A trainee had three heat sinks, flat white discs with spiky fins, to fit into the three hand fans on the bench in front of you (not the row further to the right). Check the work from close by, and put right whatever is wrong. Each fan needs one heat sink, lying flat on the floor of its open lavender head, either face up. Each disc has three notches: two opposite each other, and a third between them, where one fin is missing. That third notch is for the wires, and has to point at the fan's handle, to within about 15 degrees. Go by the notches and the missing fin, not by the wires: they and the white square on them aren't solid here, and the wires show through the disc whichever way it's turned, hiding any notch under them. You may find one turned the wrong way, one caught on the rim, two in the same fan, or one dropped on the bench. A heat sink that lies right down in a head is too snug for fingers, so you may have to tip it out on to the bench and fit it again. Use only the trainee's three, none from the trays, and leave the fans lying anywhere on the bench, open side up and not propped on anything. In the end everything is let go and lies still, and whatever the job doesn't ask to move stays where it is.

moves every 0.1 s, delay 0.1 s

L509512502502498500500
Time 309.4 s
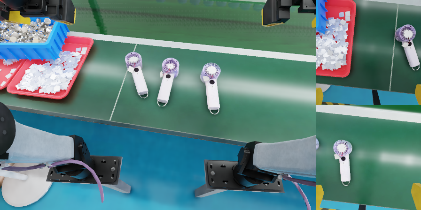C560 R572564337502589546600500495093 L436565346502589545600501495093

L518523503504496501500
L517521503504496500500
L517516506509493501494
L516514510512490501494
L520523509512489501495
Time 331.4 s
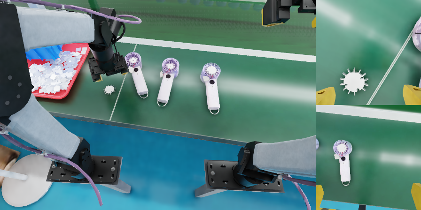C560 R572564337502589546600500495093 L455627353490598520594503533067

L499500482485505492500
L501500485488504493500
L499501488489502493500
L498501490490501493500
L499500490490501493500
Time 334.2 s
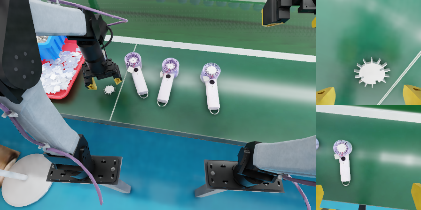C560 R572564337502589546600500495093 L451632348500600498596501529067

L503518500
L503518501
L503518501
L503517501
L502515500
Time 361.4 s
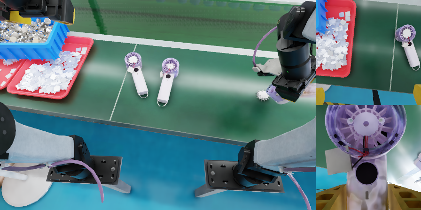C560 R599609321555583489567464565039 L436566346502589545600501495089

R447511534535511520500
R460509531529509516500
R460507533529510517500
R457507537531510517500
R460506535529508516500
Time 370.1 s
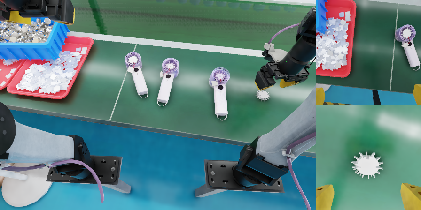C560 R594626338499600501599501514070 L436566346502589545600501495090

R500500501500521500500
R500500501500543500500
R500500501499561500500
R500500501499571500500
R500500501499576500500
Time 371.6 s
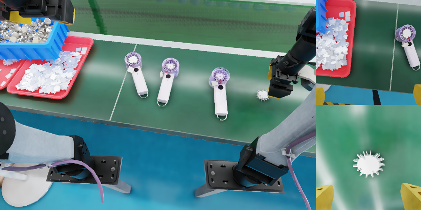C560 R594626338498600500459499409070 L436566346502589545600501495090

R499522501499511498500
R499521500499506498500
R500520499500504498500
R500515499500503498500
R499514499500503498500
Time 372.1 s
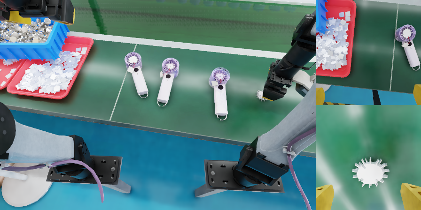C560 R595632339498600499452499412070 L436566346502589545600501495090

R499514499500503498500
R498515498500503498500
R498516497
R498515498
R498513498
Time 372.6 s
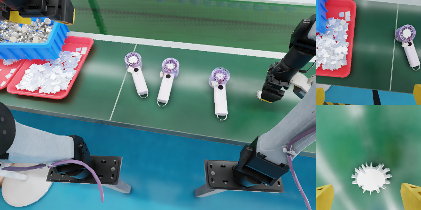C560 R595634339499600500452500412070 L436566346502589545600501495090

R498511498
R498509498
R498508497
R497508497
R497508497
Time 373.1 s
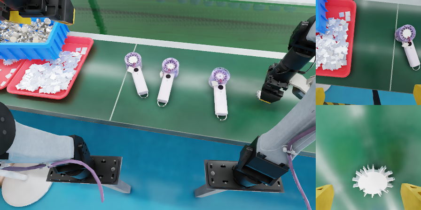C560 R595635339499600501451500413070 L436566346502589545600501495090

R498506497
R499503499
hold
hold
hold
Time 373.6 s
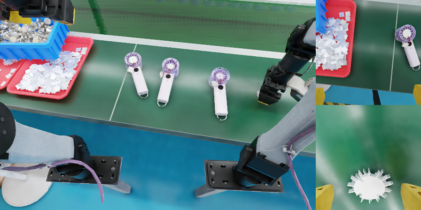C560 R595637339500600500450500414070 L436566346502589545600501495090

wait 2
R499500498
R499501497
R499500498500500501494
R500499500500500500494
R501498501501500500488
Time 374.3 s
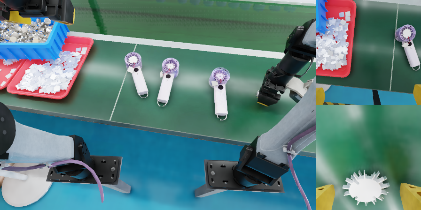C560 R594638337500600499450499414066 L436566346502589545600501495090

R501498501501500500488
R501498501501500500488
R501498501501499500488
R501498501501500500488
R501498501501500500488
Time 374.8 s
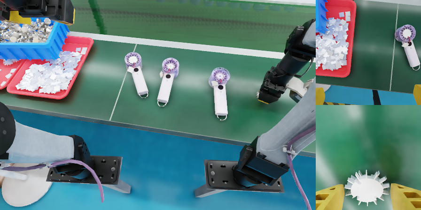C560 R594638337500600499450499414046 L436566346502589545600501495090

R501498501501499500488
R500498501500499500494
R500498501500499500494
R500492501500500500494
R501486501501500500504
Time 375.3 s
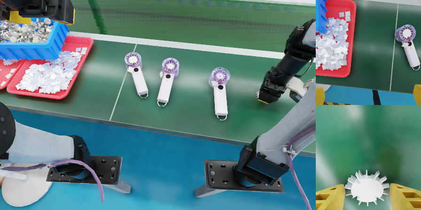C560 R594637337500600499450499414045 L436566346502589545600501495090

R501476501
R500467501
R500469502
R499477500
R497487497
R497491496
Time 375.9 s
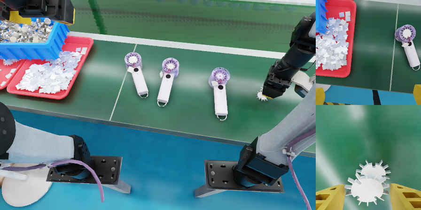C560 R595631338501600500450500414045 L436566346502589545600501495090

R498491498
R499491500
R500492501
R500495501
hold
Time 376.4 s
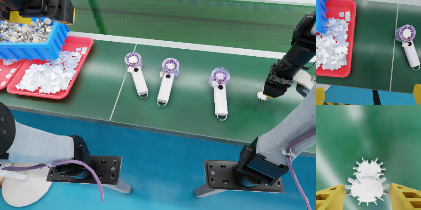C560 R594629338500600500450500414045 L436566346502589545600501495090

hold
hold
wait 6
R491487504503494500500
R481474507505489500500
R467462511509483499500
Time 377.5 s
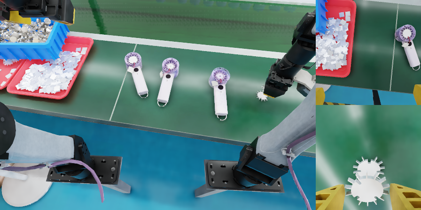C560 R593627338501600501453501412045 L436566346502589545600501495090

R455456514511479499500
R451468513509479500500
R452482512507481501500
R457494510505484501500
R458499510506485501500
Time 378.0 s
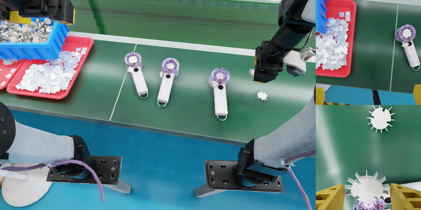C560 R576614345501599515479514403045 L436566346502589545600501495090

R457501511507485500500
R458504513508485500500
R457506515509486500500
R458506517510486500500
R459505518511486500500
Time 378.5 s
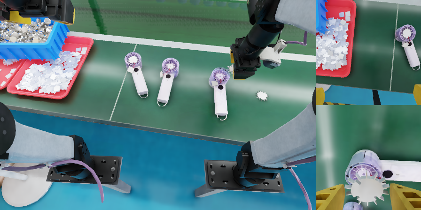C560 R558613348498598520501520402045 L436566346502589545600501495090

R459503519511487500500
R458503520512487500500
R458503520511487500500
R459505520511487500500
R459507521511486500500
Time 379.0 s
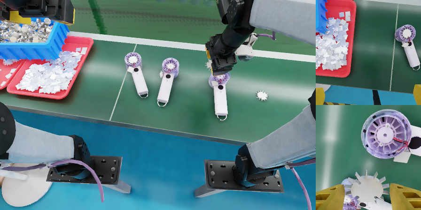C560 R542612353492595529519530407045 L436566346502589545600501495090

R460508522510486499500
R458510523510486498500
R457510525510486498500
R458506528512486498500
R461503530513487499500
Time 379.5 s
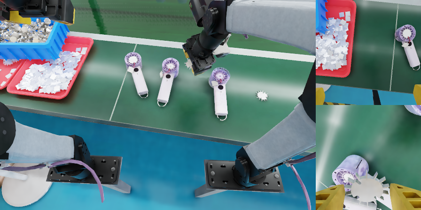C560 R525614356485593534537537415045 L436566346502589545600501495090

R465503529513488499500
R470504527512490499500
R474505524511492499500
R478504522510494499500
R482503521509495499500
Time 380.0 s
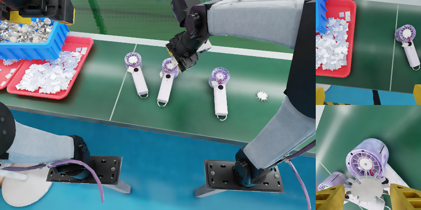C560 R514615361479590538549544425045 L436566346502589545600501495090

R487502519513477489500
R492502518517459479500
R494503516521443471500
R495503515523435467500
R495504514523431465500
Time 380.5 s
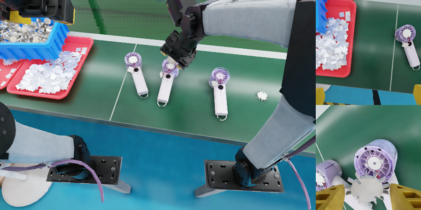C560 R511614362478589540585538463045 L436566346502589545600501495090

R495504514524429464500
R495504514524428464500
R495504514524428464500
R495507514519448473500
R495510514514468483500
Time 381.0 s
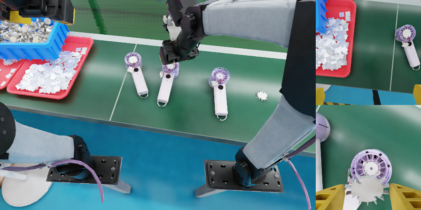C560 R511614362478589541588500547045 L436566346502589545600501495090

R495513514509484491500
R495514512506492496500
R495516511505496498500
R496518510504498499500
R496518509504499499500
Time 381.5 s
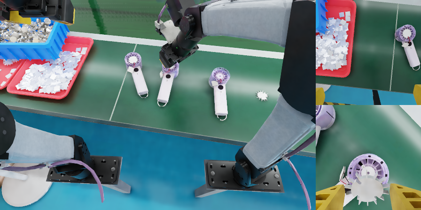C560 R510615364478588543581492558045 L436566346502589545600501495090

R497518507
R498516506
R497514507
R497514507
R498514507
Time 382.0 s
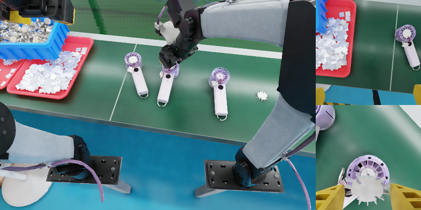C560 R510616364478587543580492559045 L436566346502589545600501495090

R498512506
R498506505
R497499505
R498497504
R499499502
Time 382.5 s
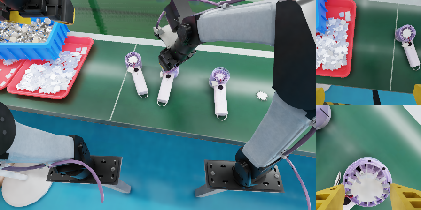C560 R509619366478587545580490559045 L436566346502589545600501495090

hold
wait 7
R500502499
R500504499498500500500
R500506500
R499507501
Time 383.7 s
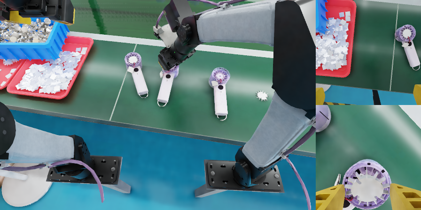C560 R509620366479587544580490559045 L436566346502589545600501495090

R499506501
R499505502
R499504502
R500504502
R500504502
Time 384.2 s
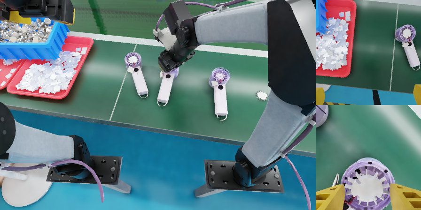C560 R509623366479588543580490559045 L436566346502589545600501495090

R500503502
R500502502
R500501502
R500501502
hold
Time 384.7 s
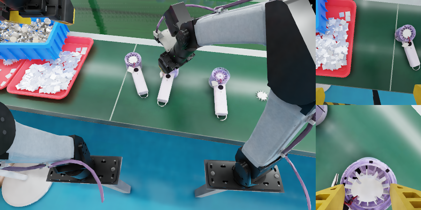C560 R509624366479588544580490559045 L436566346502589545600501495090

hold
R501501500
hold
R501501498
R502501497
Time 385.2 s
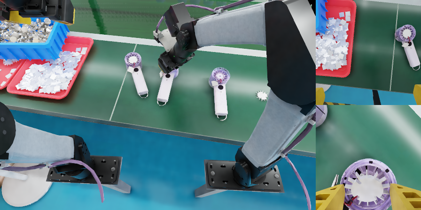C560 R509624366479587545580490559045 L436566346502589545600501495090

R503501495
R504502494
R505502493
R505502492
R505502492
